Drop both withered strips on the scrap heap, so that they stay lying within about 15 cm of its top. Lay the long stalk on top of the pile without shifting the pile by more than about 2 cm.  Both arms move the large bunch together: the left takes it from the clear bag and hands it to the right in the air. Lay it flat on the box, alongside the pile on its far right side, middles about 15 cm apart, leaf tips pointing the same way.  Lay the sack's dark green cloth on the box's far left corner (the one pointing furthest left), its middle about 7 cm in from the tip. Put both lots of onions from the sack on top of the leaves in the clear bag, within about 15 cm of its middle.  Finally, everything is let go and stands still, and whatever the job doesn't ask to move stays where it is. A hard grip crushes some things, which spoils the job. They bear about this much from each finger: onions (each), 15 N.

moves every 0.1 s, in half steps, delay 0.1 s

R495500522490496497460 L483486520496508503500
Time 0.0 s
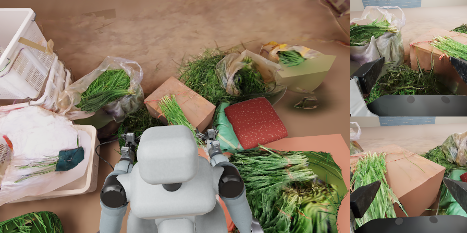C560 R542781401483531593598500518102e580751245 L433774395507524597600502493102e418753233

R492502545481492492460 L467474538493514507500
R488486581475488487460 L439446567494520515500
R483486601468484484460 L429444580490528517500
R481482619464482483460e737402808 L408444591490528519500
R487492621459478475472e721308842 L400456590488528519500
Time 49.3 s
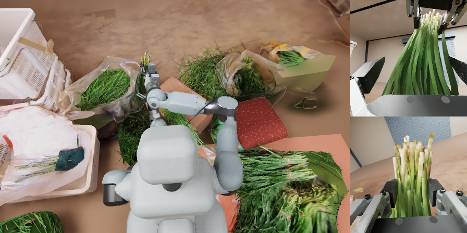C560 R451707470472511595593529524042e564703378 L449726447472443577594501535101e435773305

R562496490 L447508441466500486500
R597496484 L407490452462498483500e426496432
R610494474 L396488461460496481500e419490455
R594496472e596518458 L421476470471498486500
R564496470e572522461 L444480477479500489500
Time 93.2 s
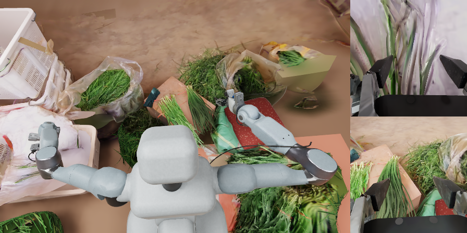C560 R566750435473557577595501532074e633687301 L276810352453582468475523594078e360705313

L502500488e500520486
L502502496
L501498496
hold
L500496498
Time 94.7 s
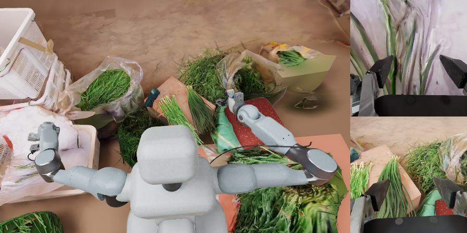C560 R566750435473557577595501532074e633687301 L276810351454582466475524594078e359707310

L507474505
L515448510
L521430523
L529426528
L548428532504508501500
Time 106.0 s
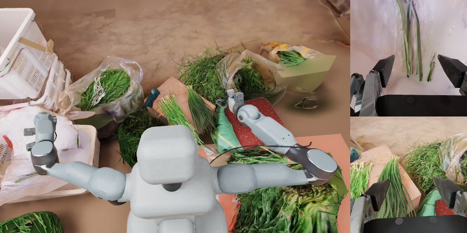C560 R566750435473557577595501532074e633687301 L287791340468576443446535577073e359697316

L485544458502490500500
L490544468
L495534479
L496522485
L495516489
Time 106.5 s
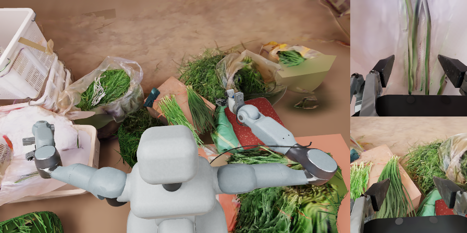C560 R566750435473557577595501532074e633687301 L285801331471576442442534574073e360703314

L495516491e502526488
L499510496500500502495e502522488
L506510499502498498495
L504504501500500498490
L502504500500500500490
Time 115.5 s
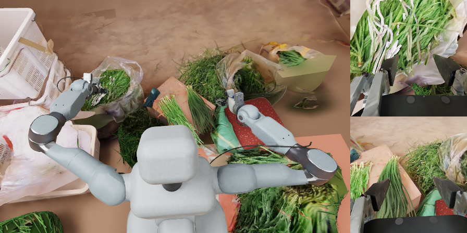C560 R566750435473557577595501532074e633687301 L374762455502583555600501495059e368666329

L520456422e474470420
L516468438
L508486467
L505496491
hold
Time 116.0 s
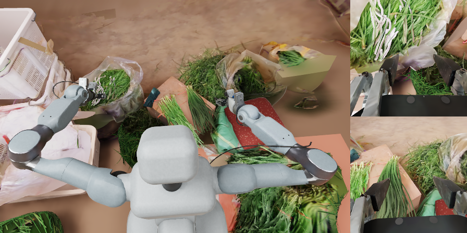C560 R566750435473557577595501532074e633687301 L377753440503583555600500493059e362662313

hold
hold
hold
hold
hold
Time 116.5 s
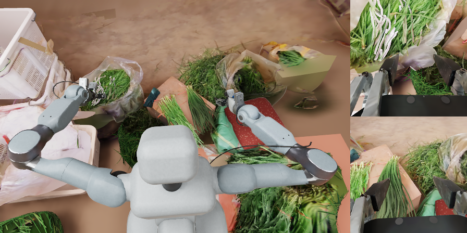C560 R566750435473557577595501532074e633687301 L377753440503583555600500493059e362662313

hold
hold
hold
hold
hold
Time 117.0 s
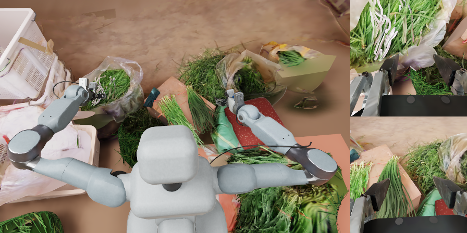C560 R566750435473557577595501532074e633687301 L377754440503583555600500493059e362662313

hold
hold
hold
hold
hold
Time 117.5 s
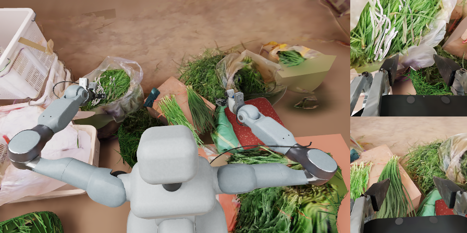C560 R566750435473557577595501532074e633687301 L377754440503583555600500493059e362662313

done
